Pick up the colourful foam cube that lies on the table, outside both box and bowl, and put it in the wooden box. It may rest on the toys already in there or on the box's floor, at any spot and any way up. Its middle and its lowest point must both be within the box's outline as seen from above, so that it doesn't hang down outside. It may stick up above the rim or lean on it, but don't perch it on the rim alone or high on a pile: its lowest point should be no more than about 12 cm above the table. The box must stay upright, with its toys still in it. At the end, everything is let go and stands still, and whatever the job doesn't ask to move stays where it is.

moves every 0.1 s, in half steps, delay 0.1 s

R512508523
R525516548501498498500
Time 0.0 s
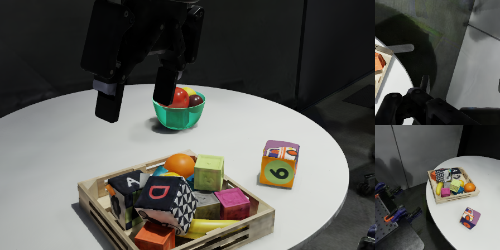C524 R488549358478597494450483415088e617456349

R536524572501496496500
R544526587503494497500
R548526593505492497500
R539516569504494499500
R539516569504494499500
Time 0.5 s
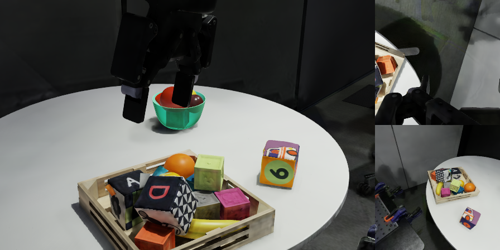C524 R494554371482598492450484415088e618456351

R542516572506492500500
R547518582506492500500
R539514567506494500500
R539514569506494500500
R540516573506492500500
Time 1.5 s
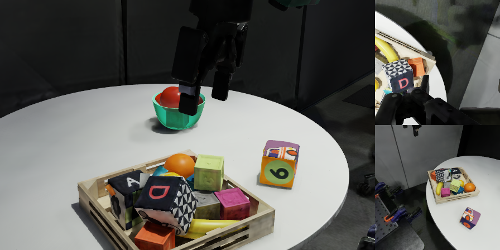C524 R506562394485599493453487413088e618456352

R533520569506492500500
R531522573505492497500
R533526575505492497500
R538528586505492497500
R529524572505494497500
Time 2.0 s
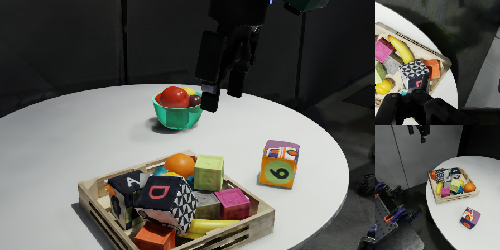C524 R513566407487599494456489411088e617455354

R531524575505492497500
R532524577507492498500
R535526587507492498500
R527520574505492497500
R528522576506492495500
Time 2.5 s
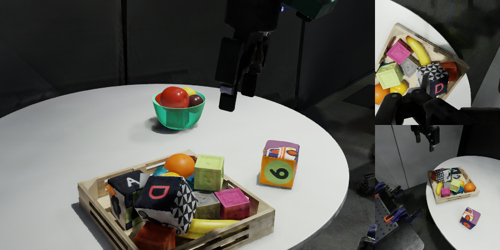C524 R520571420488599495457490410088e614455358

R528522582506492495500
R531524594506492495500
R523518579505494497500
R526520584506492495500
R527522586506492495500
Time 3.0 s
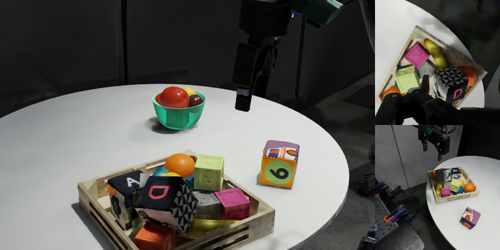C524 R526575430490599495459491409088e610455361

R532524596506492495500
R525518579506492495500
R528522584506492495500
R527524586506492495500
R532528596506492495500
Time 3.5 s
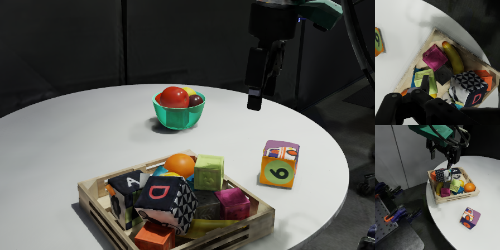C524 R532580442492600496461493408088e605455366

R527524580504492495500
R526528582504492495500
R525530586504492495500
R529534593506492495500
R523528579503494497500
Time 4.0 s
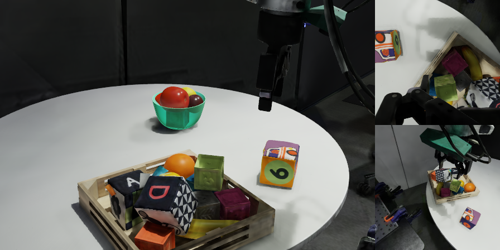C524 R538585454495600497463495407088e599457373

R523534579503494497500
R522538583503494497500
R524542590503492499500
R516534574503494499500
R518540575503494499500
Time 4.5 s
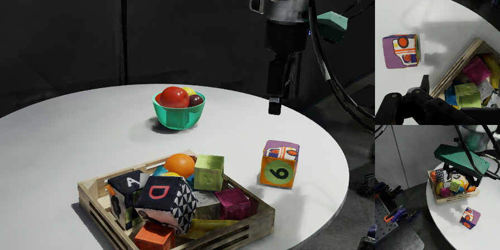C524 R546592467498600498466498406088e592460381

R519546578503494499500
R521552584503494499500
R517542573
R517550573
R515554572504496501500
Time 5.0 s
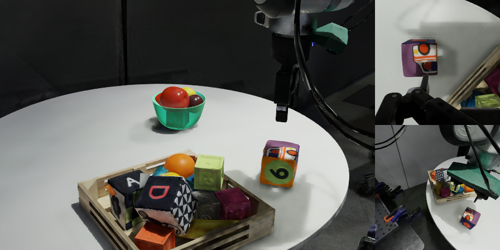C524 R550600476500600499467499405088e586464389

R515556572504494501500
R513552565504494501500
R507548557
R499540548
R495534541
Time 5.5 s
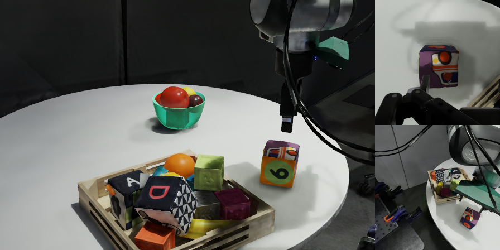C524 R555610485501600500469500405088e580470397

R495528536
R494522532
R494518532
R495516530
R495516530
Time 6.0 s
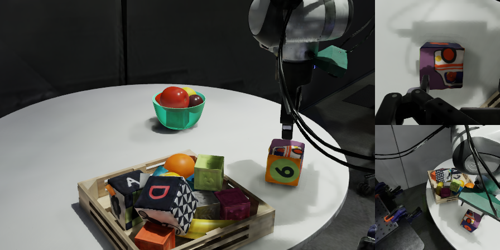C524 R556615488502600500469500405088e578473401

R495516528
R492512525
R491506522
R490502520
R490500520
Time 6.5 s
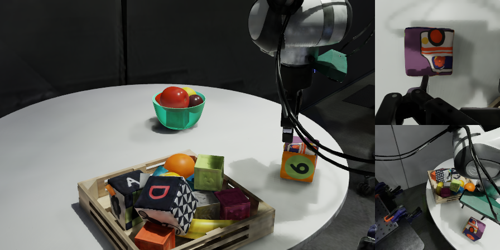C524 R557617489502600500469500405088e578475403

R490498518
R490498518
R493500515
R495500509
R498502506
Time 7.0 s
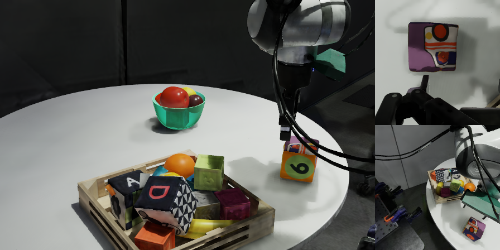C524 R555617491500600501470500405088e578475404

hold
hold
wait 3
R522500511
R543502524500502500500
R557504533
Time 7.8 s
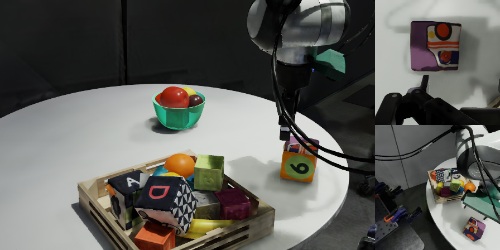C524 R556617492500600501470501405088e578476405

R562506537498504499500
R549512530
R533516521
R516532509
R503546503
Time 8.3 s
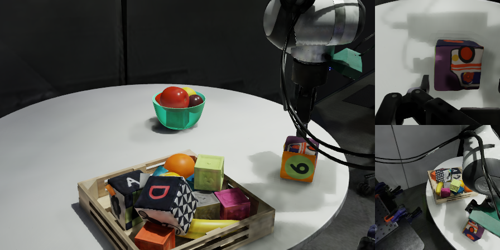C524 R567619498500600501468501405088e580478409

R496538501
R495540503
R497538503
R499536504
R501526504
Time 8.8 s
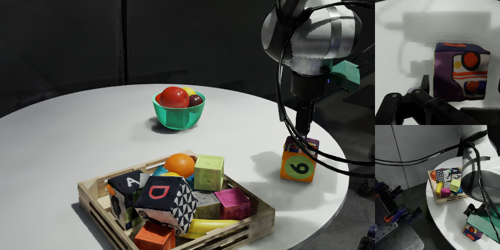C524 R566627497500600500468500405088e579482412

R501522504
R501518504
R499518504
R499518504
R499520502
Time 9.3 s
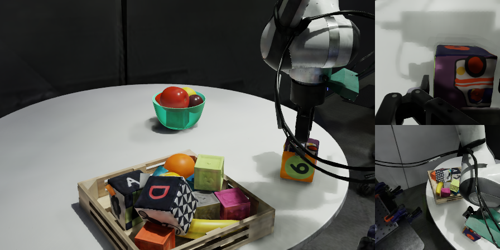C524 R566630498500600500468500405088e578484414

R499520502
R499514502
R499508504
R499502504
hold
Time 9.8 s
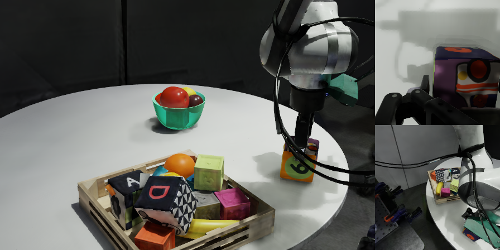C524 R566633498500600500468500405088e578486415

hold
hold
hold
R500500500500500500460
R500500500500500500460
R500500500500500500460
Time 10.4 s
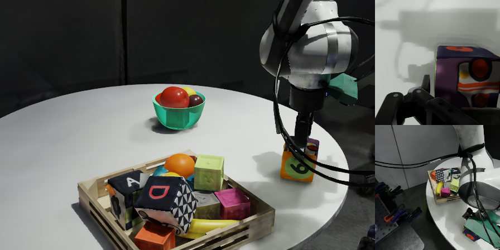C524 R566633498500600500468500405076e578486415

R500500500500500500460
R501500498500500500460
R501500498500500500460
R501500498500500500460
hold
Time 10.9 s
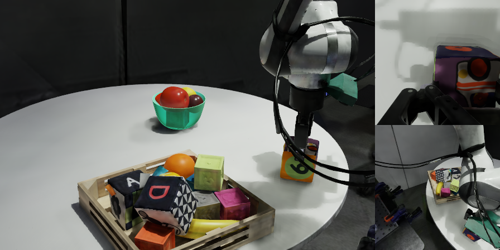C524 R566633498500600500468500405065e578485415

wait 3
R501476498
R501454498
R501406498
R499362496
R489332482499508497490
R477320466497516497490
R482366457495516496490
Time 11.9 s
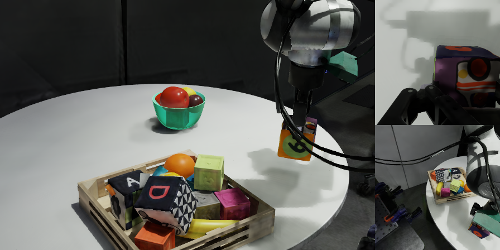C524 R564618502498600503467502405065e580480410

R459390439493522496490
R441410427494528494490
R428434424494528492490
R421450424494528492490
R426464428494526492490
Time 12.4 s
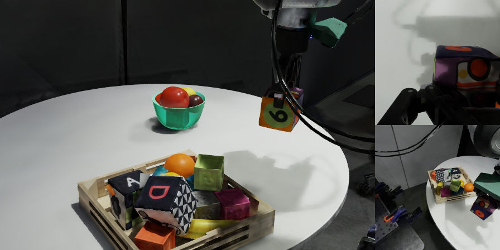C524 R548598495496600502454500411065e581470398

R459476445496520492490
R462482448496520492490
R459486449496522492490
R446486445496524492490
R457486451496520492490
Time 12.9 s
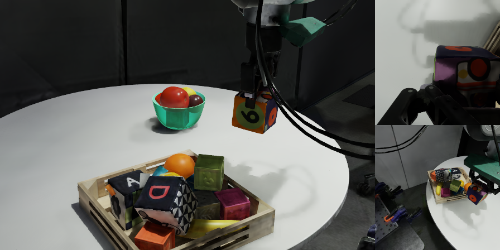C524 R536597489496600502445499416065e578469395

R451486451496520492490
R446486451497520491490
R438486451497524491490
R452484460499518491490
R447486462499520491490
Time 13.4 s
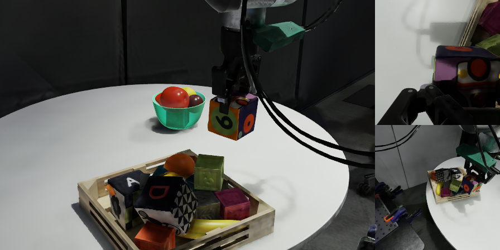C524 R523597481496600501436499423065e575469392

R444488463499520491490
R436490463497524491490
R450492472497518491490
R446496472497520489490
R440498470499522489490
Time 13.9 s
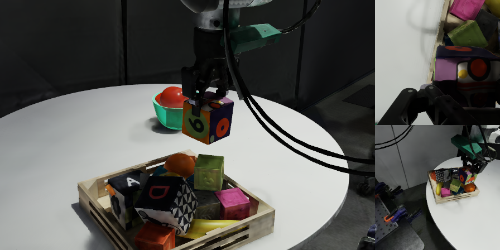C524 R510596474496600501429497430065e572470389

R431498467499524489490
R446498472499518489490
R441498473499520489490
R440498472499522489490
R432496470499524489490
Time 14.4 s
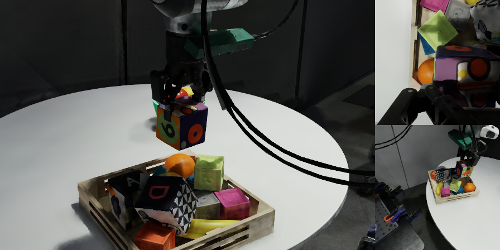C524 R495596467496600501421497439065e566472388

R445496476499520489490
R443504475499520489490
R441510475499520489490
R439512474499520489490
R447512477499518491490
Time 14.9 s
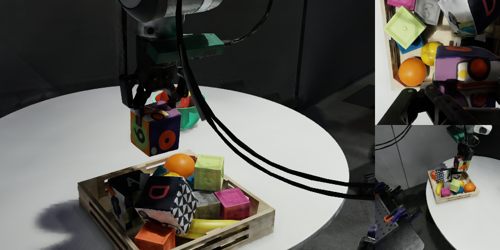C524 R484597462496600501416497446065e561475387

R459520483499514491490
R472524489499510491490
R482526492499508491490
R487524494499506491490
R487520494498506493490
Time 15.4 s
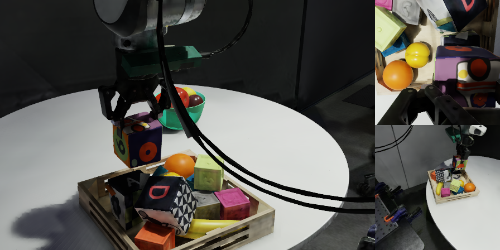C524 R476602459498600501413498450065e556480387

R489516494500506494490
R489512494500506494490
R487512494499506496490
R487512494499506496490
R489508494499506496490
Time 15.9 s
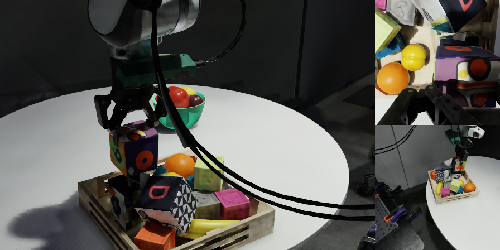C524 R474605458498600500413499450065e554482388

R492504498501506496490
R496500499501506496490
R496496499501506496490
R496496499501506496490
R496496499501506496490
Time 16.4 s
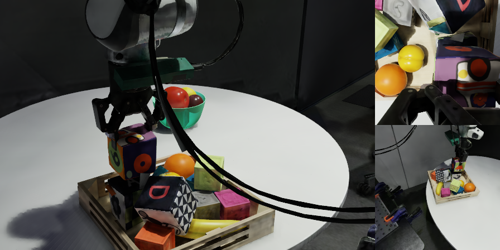C524 R474606457498600500413499451065e553483388

R498498499501506496490
hold
R508500502
R510498503
R508498502
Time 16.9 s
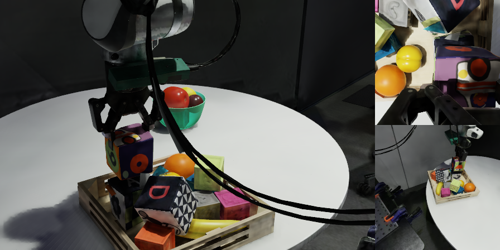C524 R473606457499600500412499453065e552483388

R506498502
hold
hold
hold
R501508498501498498490
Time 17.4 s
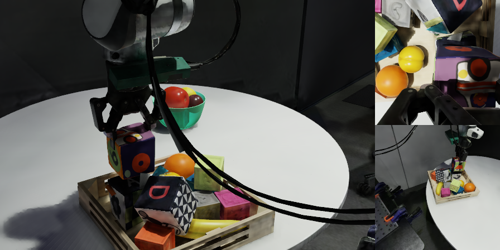C524 R473606457500600500412500453065e552483388

R499516496500496500490
R499526496
R497532495500494500490
R497532497499494502490
R492530499501492503490
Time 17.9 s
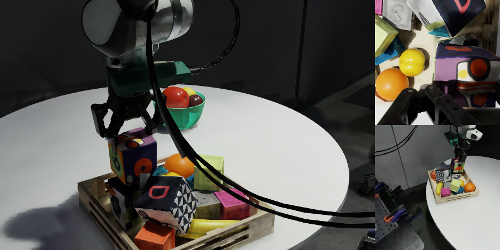C524 R474609456502600500412502452065e551484388

R489526503503494505490
R488524505503494505490
R487520506502494507490
R487516506502494507490
R487512506502494507524
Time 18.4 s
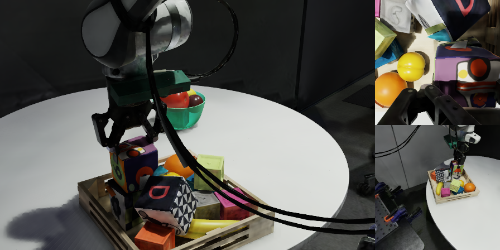C524 R475612456503600500412503452065e550486388

R490510505502494507524
R490508505502494507524
R490508505502494507517
R490506505502496507507
R492506504500496506500
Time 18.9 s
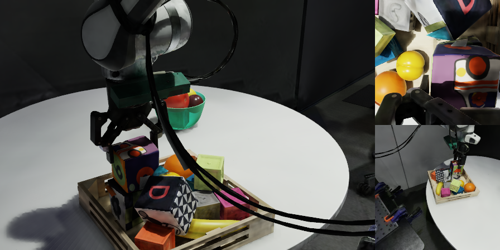C524 R474613456502600501413502450089e550487389

R497504501
hold
hold
R501500496
R500498494
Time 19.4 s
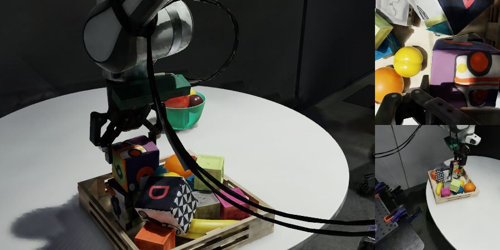C524 R473614457500600501414501449089e550487389

R500498494
R502484494
R502468494
R501428496
R504392495
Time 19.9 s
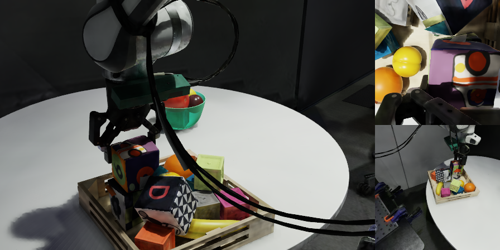C524 R472613457500600501414500449089e551486389

R509368492
R516358490
R519384492498502493500
R521416494501500492500
R520454496501502490500
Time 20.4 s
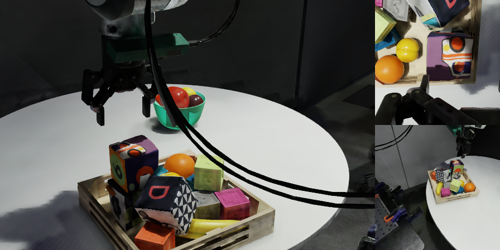C524 R471593457496600500414496449089e557479387

R520480498502502488500
R520492498502502488500
R519494500502502488500
R519494500503502490500
R516494501503502490500
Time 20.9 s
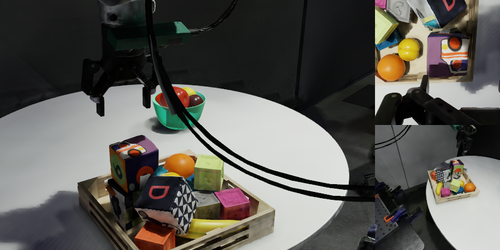C524 R471590456497600499414497449089e558477386

R513492500502502492500
R509492499502502494500
R503492499
R500492500
R497494501
